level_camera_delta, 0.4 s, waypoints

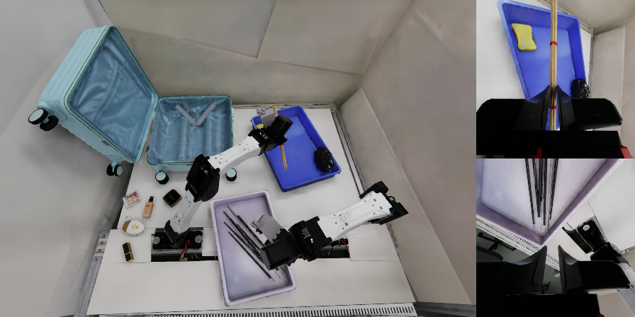R 161 782 93, -15 98 13, 64 0 77, 26. L 188 763 575, 28 58 77, 87 -49 5, 14. Camera 946, 0 86 52, 100 0 0

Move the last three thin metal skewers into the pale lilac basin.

R500500500500500500501 L579558523505487487486
